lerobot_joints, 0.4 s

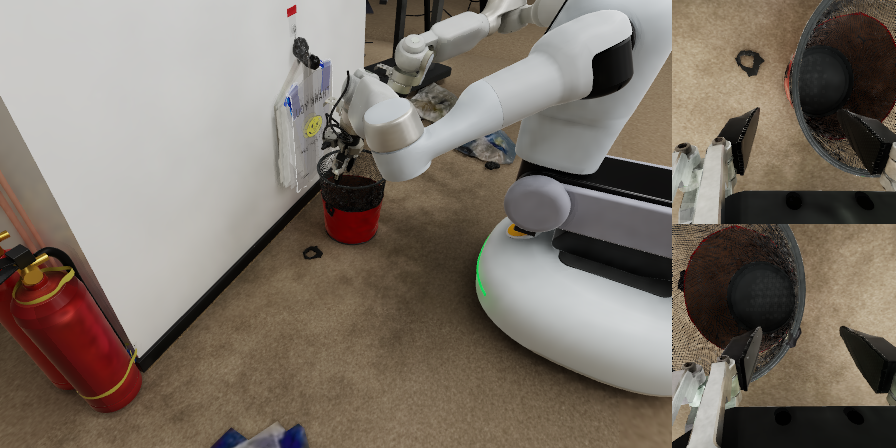R joints 12 51 -57 94 139 -30 62, 514 -99 303, 22 12 -97, 2 -99 -12, 69. L joints -9 -47 53 -95 -138 32 -65, 515 138 302, 22 -11 -97, 0 -99 11, 69. Camera 8 1025 983, 39 -65 -65, -86 -51 0
{"right_j1.pos": 12.2, "right_j2.pos": 50.7, "right_j3.pos": -57.0, "right_j4.pos": 94.0, "right_j5.pos": 139.4, "right_j6.pos": -29.5, "right_j7.pos": 61.6, "right_grip.pos": 69, "left_j1.pos": -9.5, "left_j2.pos": -46.6, "left_j3.pos": 52.7, "left_j4.pos": -95.2, "left_j5.pos": -138.3, "left_j6.pos": 32.0, "left_j7.pos": -65.0, "left_grip.pos": 70}

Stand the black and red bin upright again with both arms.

{"right_j1.pos": 12.5, "right_j2.pos": 55.1, "right_j3.pos": -61.2, "right_j4.pos": 85.2, "right_j5.pos": 137.7, "right_j6.pos": -30.4, "right_j7.pos": 55.5, "right_grip.pos": 36, "left_j1.pos": -10.2, "left_j2.pos": -50.6, "left_j3.pos": 57.4, "left_j4.pos": -86.6, "left_j5.pos": -136.0, "left_j6.pos": 32.4, "left_j7.pos": -59.1, "left_grip.pos": 36}
